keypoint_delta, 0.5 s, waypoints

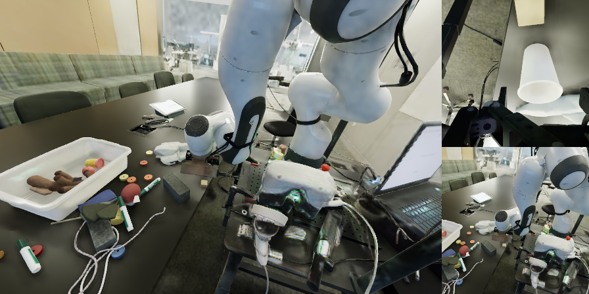R -10 475 609, 7 81 58, -99 1 11, 78. Camera 563, 8 52 85, 99 -15 0

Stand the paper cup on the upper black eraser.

R501556512505500500496500500
